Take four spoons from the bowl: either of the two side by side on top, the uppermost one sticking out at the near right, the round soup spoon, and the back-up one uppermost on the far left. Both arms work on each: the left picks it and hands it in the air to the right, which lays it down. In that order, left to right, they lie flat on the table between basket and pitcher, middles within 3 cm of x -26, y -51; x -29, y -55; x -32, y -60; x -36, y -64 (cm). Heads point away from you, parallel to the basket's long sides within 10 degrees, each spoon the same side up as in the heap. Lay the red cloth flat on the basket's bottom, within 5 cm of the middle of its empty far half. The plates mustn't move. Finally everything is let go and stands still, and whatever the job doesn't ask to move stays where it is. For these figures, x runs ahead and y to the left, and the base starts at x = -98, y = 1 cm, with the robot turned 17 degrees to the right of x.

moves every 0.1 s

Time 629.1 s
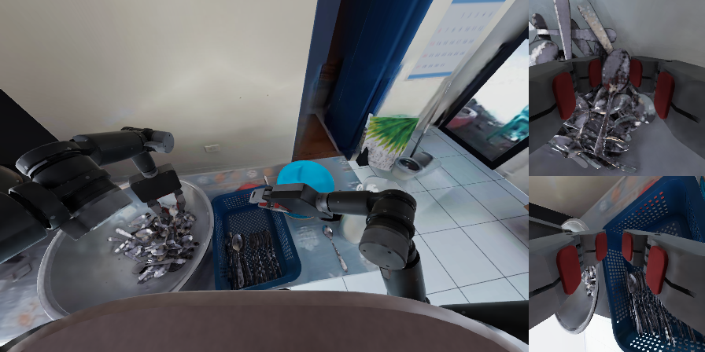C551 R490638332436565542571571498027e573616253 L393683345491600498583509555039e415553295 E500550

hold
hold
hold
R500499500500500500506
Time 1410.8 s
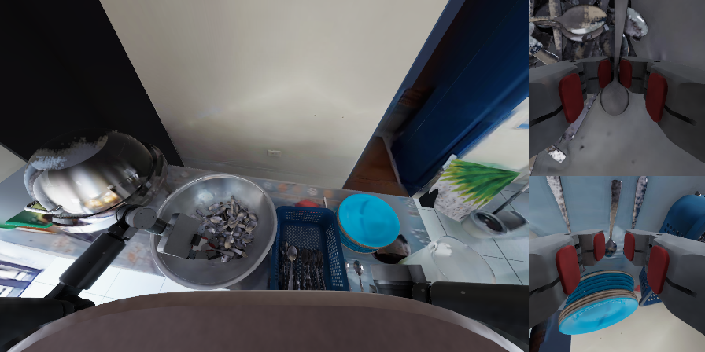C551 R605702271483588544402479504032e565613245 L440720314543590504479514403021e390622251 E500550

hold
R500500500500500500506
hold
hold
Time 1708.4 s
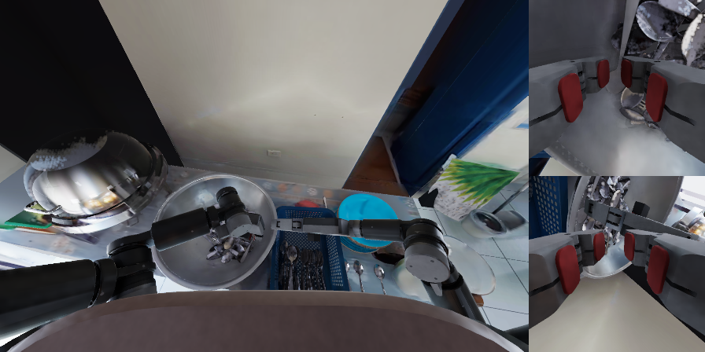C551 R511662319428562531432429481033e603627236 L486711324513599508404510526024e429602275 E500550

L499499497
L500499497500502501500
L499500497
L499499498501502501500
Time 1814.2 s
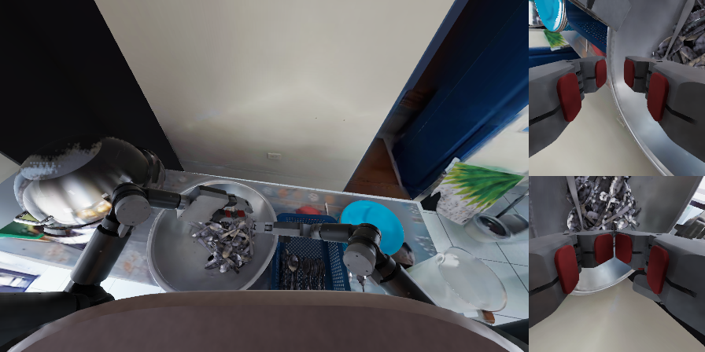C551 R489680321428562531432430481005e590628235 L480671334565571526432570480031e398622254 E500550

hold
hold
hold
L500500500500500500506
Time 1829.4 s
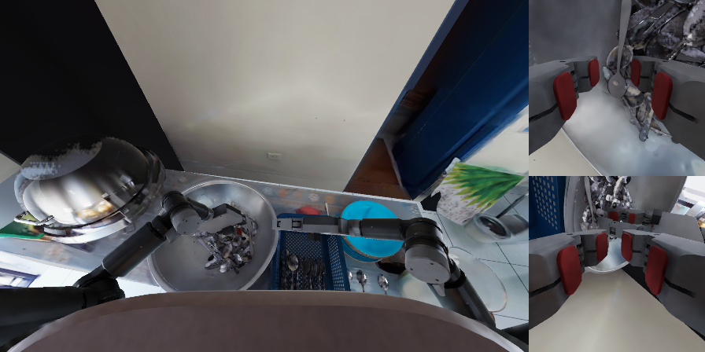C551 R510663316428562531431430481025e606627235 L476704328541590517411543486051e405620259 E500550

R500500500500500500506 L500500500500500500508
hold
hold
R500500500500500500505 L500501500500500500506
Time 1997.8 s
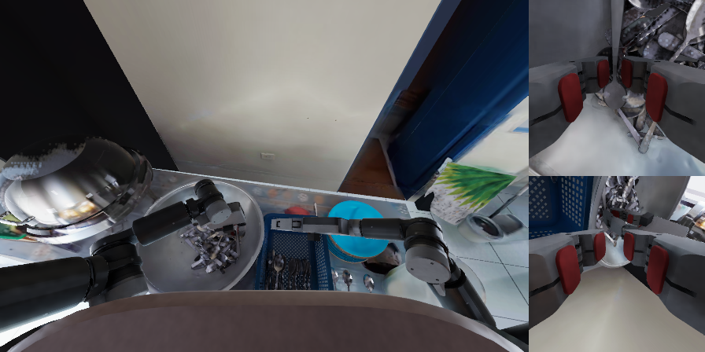C550 R508657321427562530432429481032e606621241 L462709334510599507402511484022e415600279 E500550

L500503500
hold
L501500500500500500505
R500500500500500500505
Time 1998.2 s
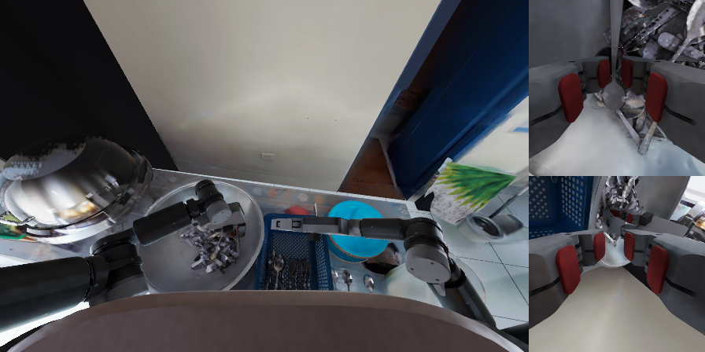C550 R508657321427562530432429480031e606621241 L462709334510599507402511484021e415600279 E500550

hold
hold
R500500500500500500506
hold
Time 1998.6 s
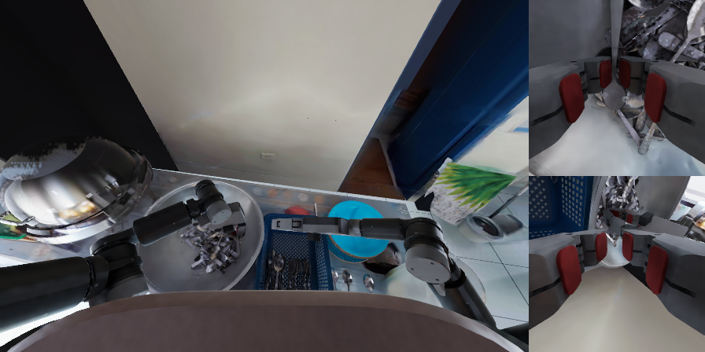C550 R508657321427562530432429480027e606621241 L462709334510599507402511484020e415600279 E500550

hold
R500500500500500500506
hold
hold
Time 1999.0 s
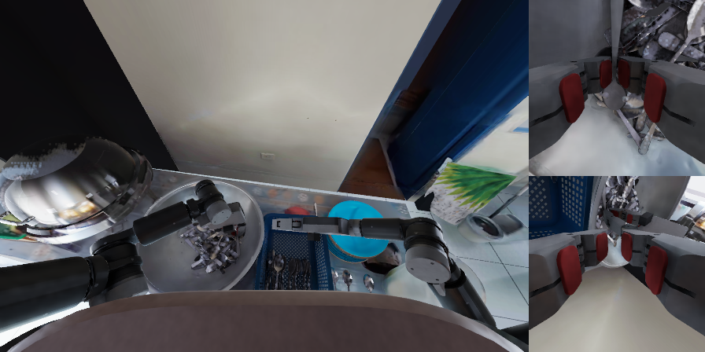C550 R508657321427562530432429480029e606621241 L462709334510599507402511484021e415600279 E500550

R501501500500500500505
hold
hold
hold
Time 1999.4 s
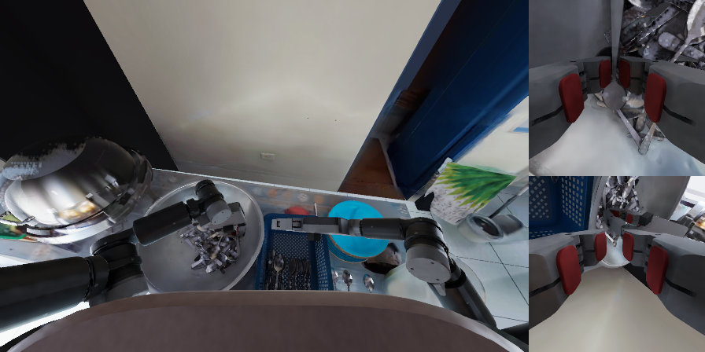C550 R508657321427562530432429481030e606621241 L462709334510599507402511484022e415600279 E500550

L500500500500500500505
hold
hold
R500500500500500500507
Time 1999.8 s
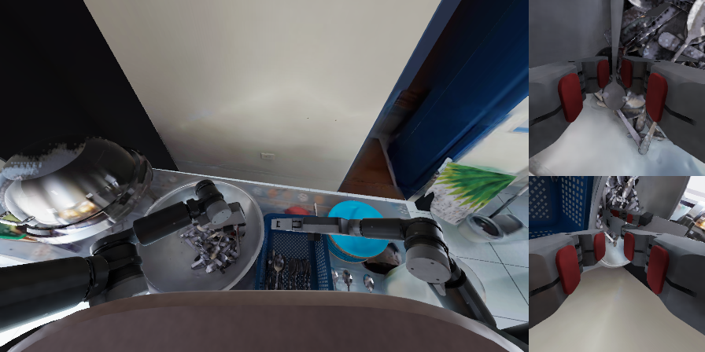C550 R508657321427562530432429480032e606621241 L462709334510599507402511484024e415600279 E500550

hold
hold
R500500500500500500505
hold
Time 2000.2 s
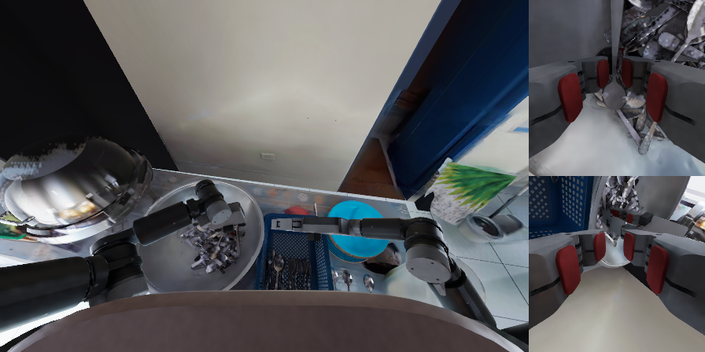C550 R508657321427562530432429480028e606621241 L462709334510599507402511484024e415600279 E500550

hold
R500500500500500500505
hold
hold
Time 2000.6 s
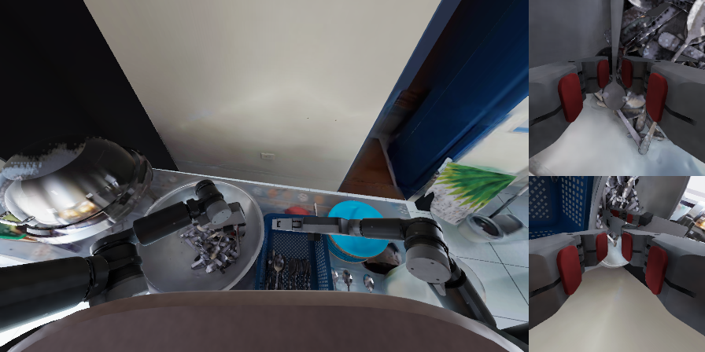C550 R508657321427562530432429480025e606621241 L462709334510599507402511484024e415600279 E500550

hold
hold
hold
hold
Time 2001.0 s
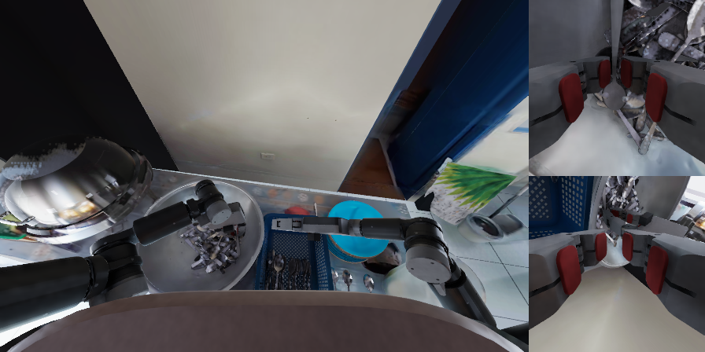C550 R508657321427562530432429480028e606621241 L462709334510599507402511484022e415600279 E500550

R500500500500500500505
hold
hold
R500500500500500500505
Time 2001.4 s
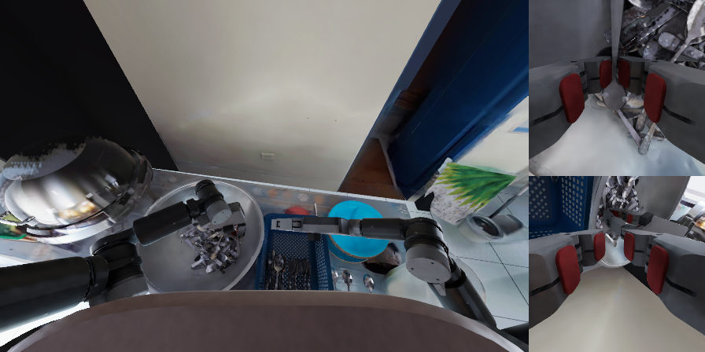C550 R508657321427562530432429480032e606621241 L462709334510599507402511484019e415600279 E500550

hold
hold
R500500500500500500507
hold
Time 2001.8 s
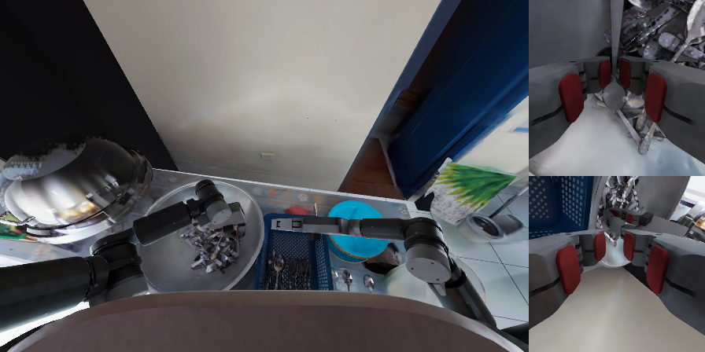C550 R508657321427562530432429480028e606621241 L462709334510599507402511484023e415600279 E500550

hold
R500500500500500500506
hold
hold
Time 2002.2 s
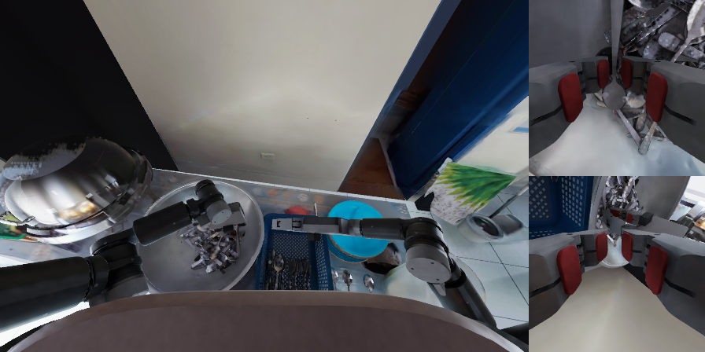C550 R508657321427562530432429480026e606621241 L462709334510599507402511484024e415600279 E500550

hold
hold
hold
hold
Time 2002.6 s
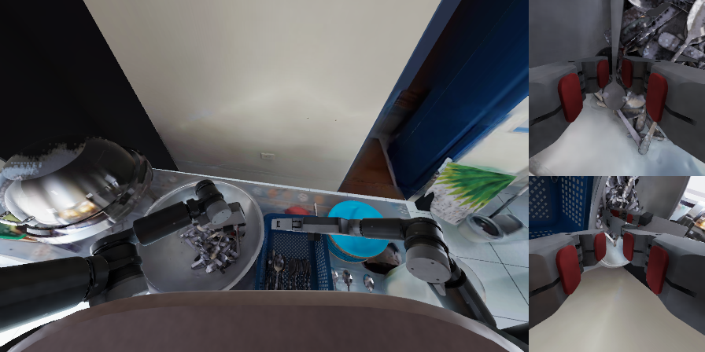C550 R508657321427562530432429480031e606621241 L462709334510599507402511484023e415600279 E500550

hold
hold
L500500499500500500505
R500500500500500500505
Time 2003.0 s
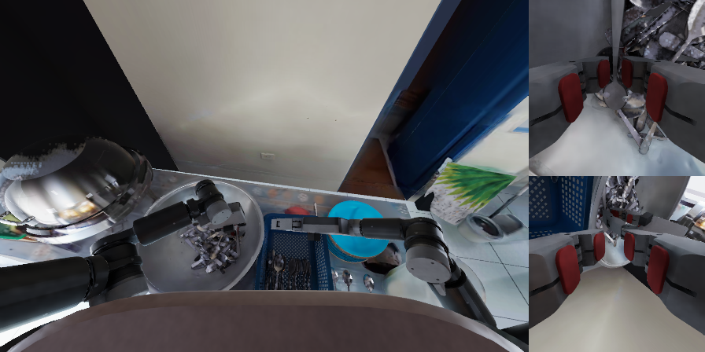C550 R508657321427562530432429480031e606621241 L462709334510599507402511484022e415600279 E500550

hold
hold
R500500500500500500505
hold
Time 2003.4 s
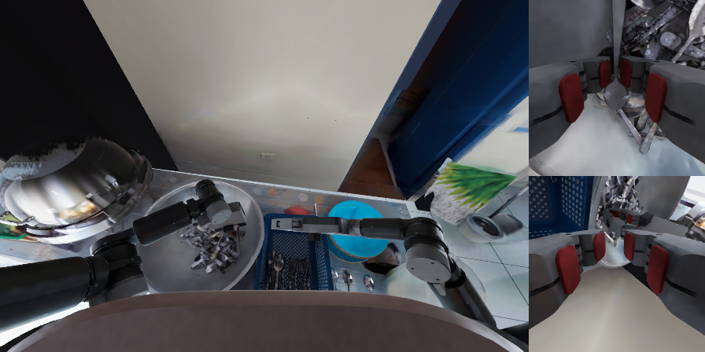C550 R508657321427562530432429480029e606621241 L463709334510599507402511484020e415600279 E500550

hold
hold
hold
hold
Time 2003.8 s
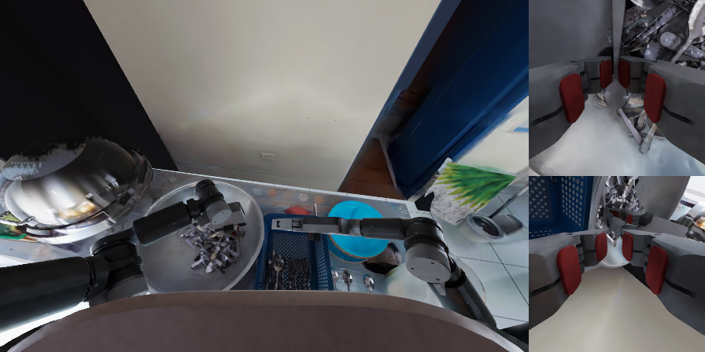C550 R508657321427562530432429480028e606621241 L463709334510599507402511484021e415600279 E500550

hold
hold
hold
hold
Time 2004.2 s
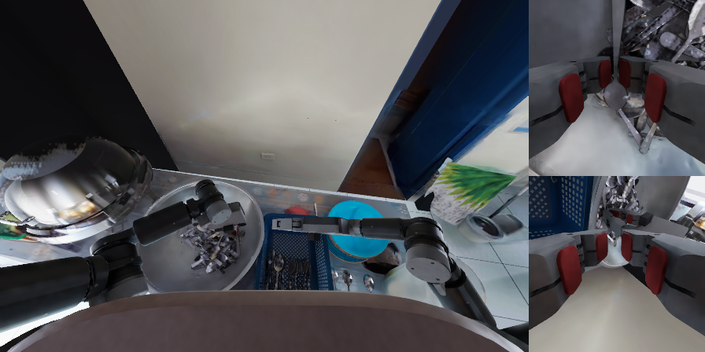C550 R508657321427562530432429480029e606621241 L462709334510599507402511484022e415600279 E500550

R500500500500500500505
hold
hold
R500500500500500500505 L500501501
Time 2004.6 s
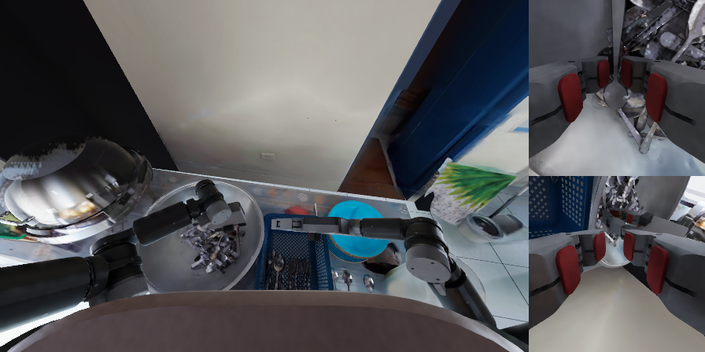C550 R508657321427562530432429480032e606621241 L462709334510599507402511484024e415600279 E500550

L500502501
L500502500
L502502500
R500500500500500500505 L501502500
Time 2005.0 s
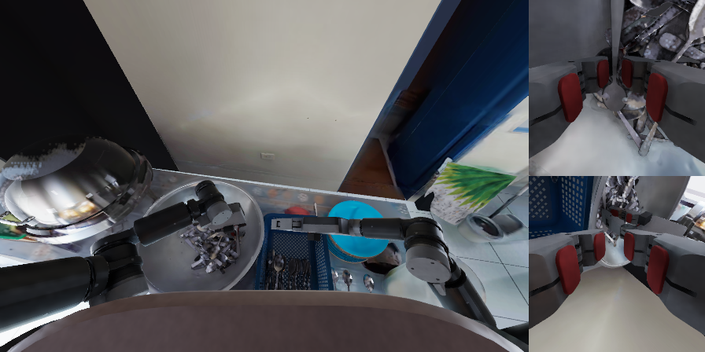C550 R508657321427562530432429480032e606621241 L462710334510599507402511484025e415600279 E500550

L501502500
L501502500
R500501500500500500506 L501502500
L501502501499500501500e504495504
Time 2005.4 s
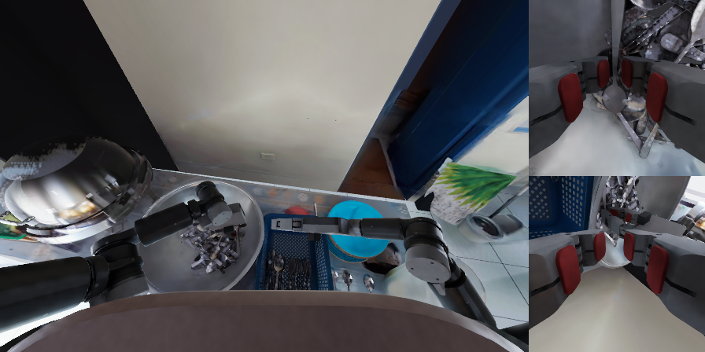C550 R508657321427562530432429480028e606621241 L462711333509599507402510484022e416599280 E500550

Le504495504
R500500500500500500505 L502500501
hold
hold
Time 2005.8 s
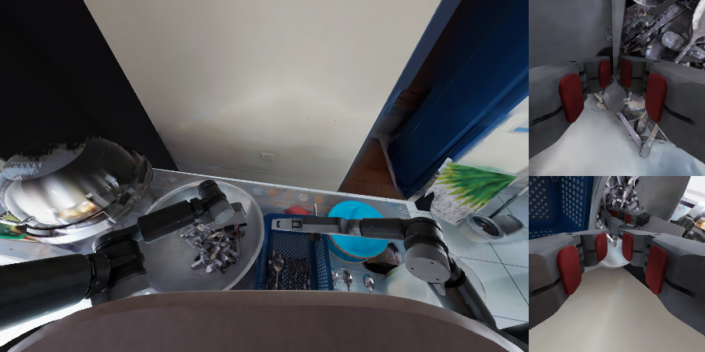C550 R508657321427562530432429480028e606621241 L463711334509599506402510484020e417598281 E500550

L500501500
hold
L500501500
L500502500
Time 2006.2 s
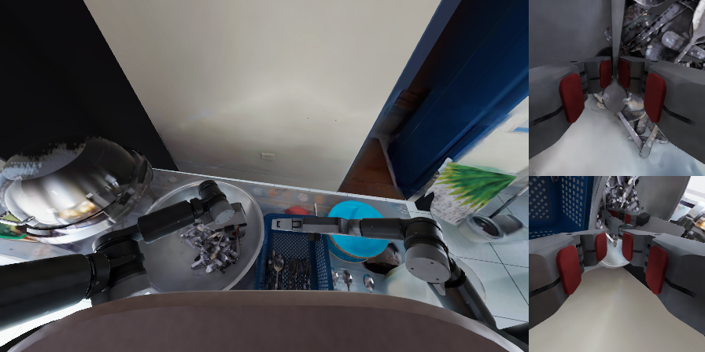C550 R508657321427562530432429480030e606621241 L463711334509599506402510484021e417598281 E500550

R500500500500500500505
hold
L500501500
R500500500500500500506 L500502500
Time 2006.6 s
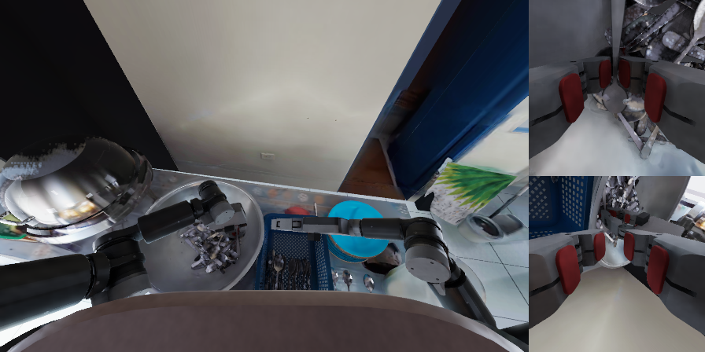C550 R508657321427562530432429480032e606621241 L463712334509599506402510484022e417598281 E500550

hold
L500502500
R500500500500500500506
hold
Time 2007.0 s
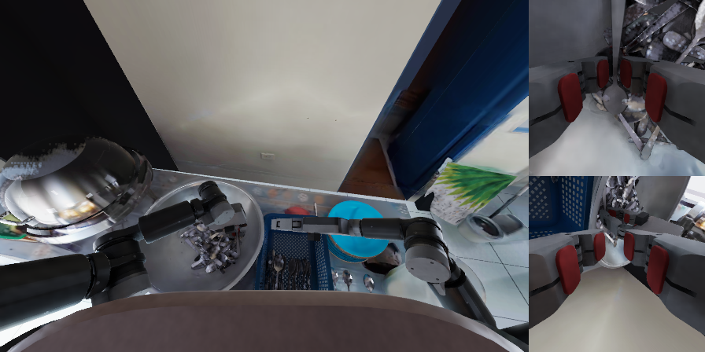C550 R508657321427562530432429480032e606621241 L463712334509599506402510484024e418598281 E500550

L500501500
R500500500500500500506 L500502500
hold
hold
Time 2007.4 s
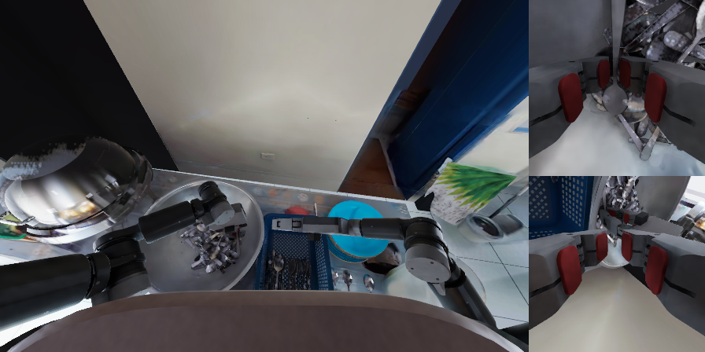C550 R508657321427562530432429480025e606621241 L463712334509599506402510484022e418597281 E500550

L500501500
L500502501
hold
L500500500
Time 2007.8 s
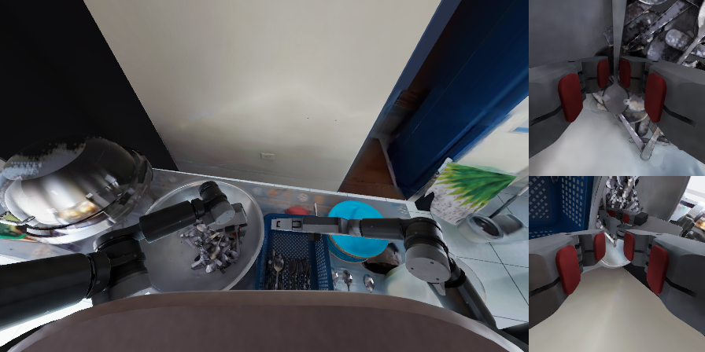C550 R508657321427562530432429480032e606621241 L463712335509599507402510484023e418597281 E500550

hold
hold
hold
hold
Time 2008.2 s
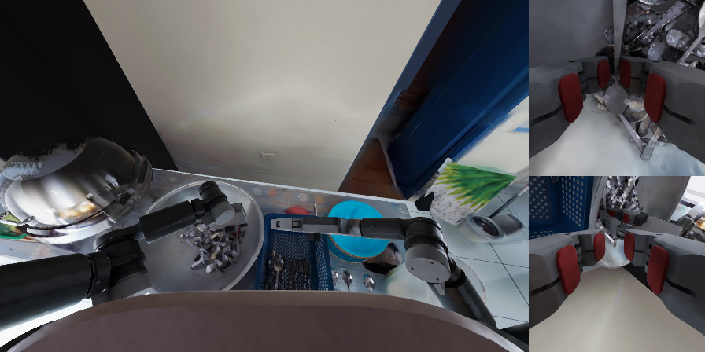C550 R508657321427562530432429480031e606621241 L463712335509599507402510484023e418597281 E500550

hold
hold
R500500500501500500505
hold
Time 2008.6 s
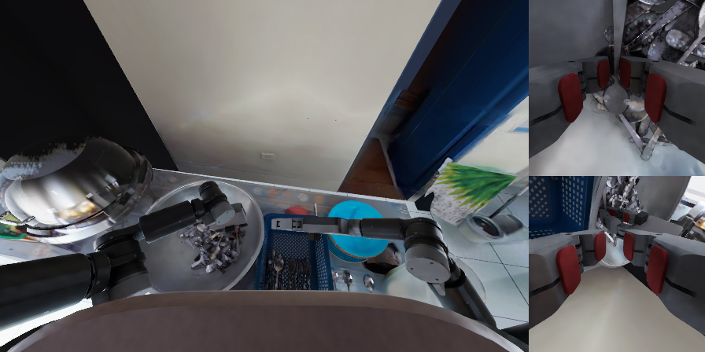C550 R508657321427562530432430480027e606621241 L463712335509599507402510484023e418597281 E500550

hold
R500499500500500500506
hold
hold
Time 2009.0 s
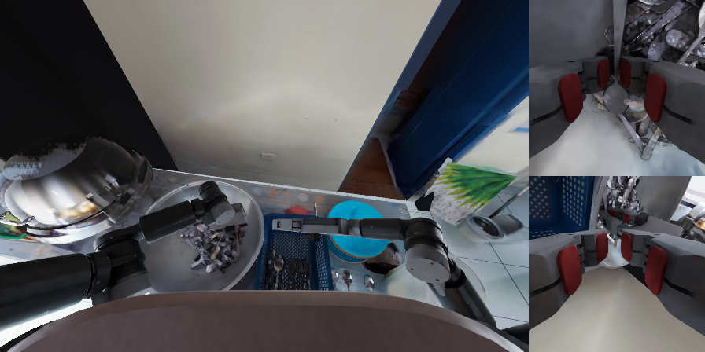C550 R509658321427562530432430480024e606621241 L463712335509599507402510484023e418597281 E500550

R500500500500500500506
hold
hold
R500500500500500500506
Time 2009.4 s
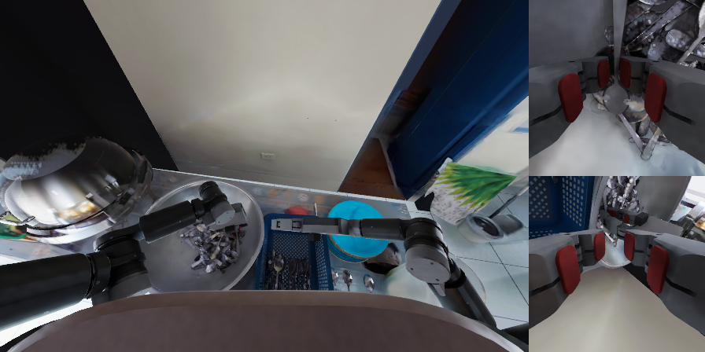C550 R509658321427562530432430480033e606621241 L463712335509599507402510484023e418597281 E500550

hold
hold
hold
hold
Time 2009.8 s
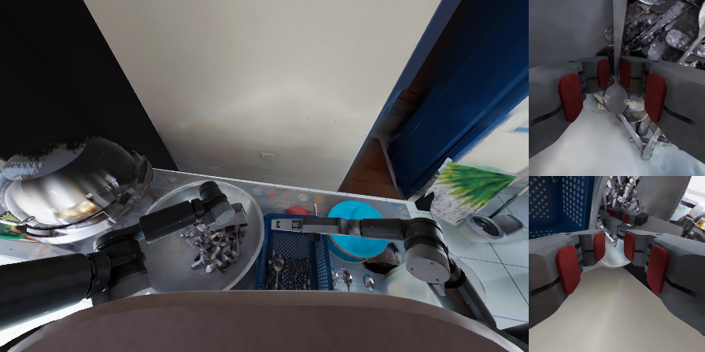C550 R509658321427562530432430480029e606621241 L463712335509599507402510484023e418597281 E500550

hold
hold
hold
hold
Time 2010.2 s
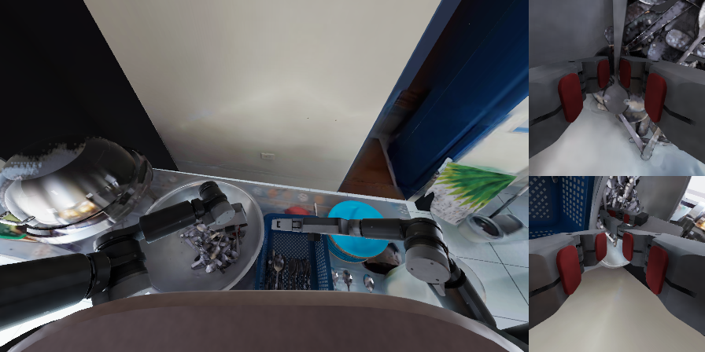C550 R509658321427562530432430480028e606621241 L463712335509599507402510484023e418597281 E500550

hold
hold
hold
hold
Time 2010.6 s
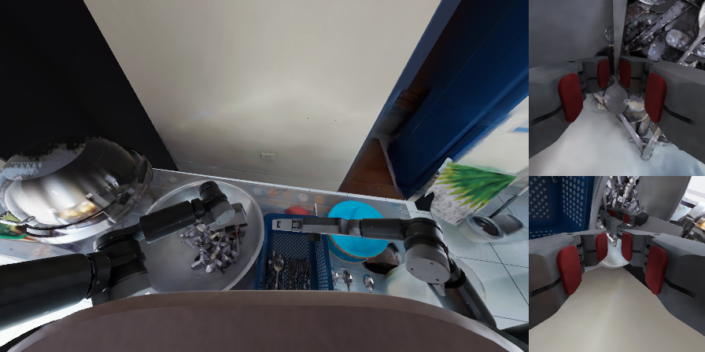C550 R509658321427562530432430480025e606621241 L463712335509599507402510484023e418597281 E500550

R500500500500500500506
hold
hold
R501501500500500500506
